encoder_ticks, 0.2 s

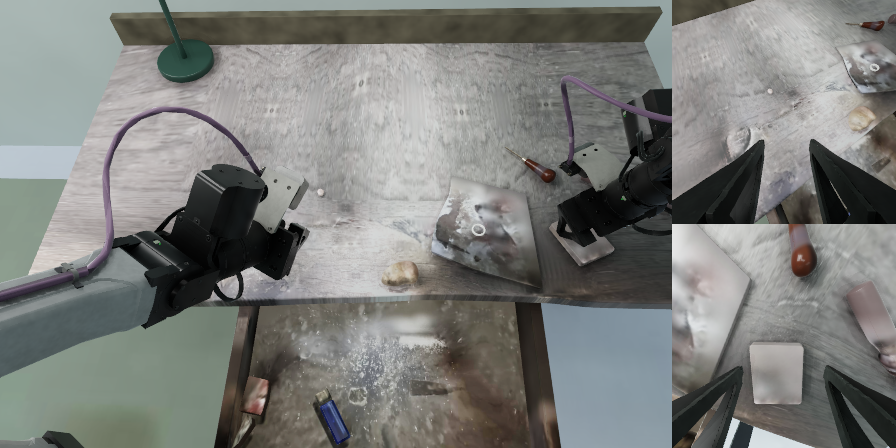R joints 4 112 74 -38 -5 -23, 403 -310 39, 23 9 -97, 46 -89 2, 81. L joints -33 87 44 -2 -3 -3, 340 141 105, 62 -34 -70, -48 -88 0, 45. Camera 19 29 672, 50 7 -86, 5 -100 -5
2090,3326,2888,1613,1996,1783,81,1675,3041,2553,2026,2017,2014,45

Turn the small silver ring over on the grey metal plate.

2083,3272,2902,1533,1970,1793,81,1626,3105,2610,2051,1972,1966,46
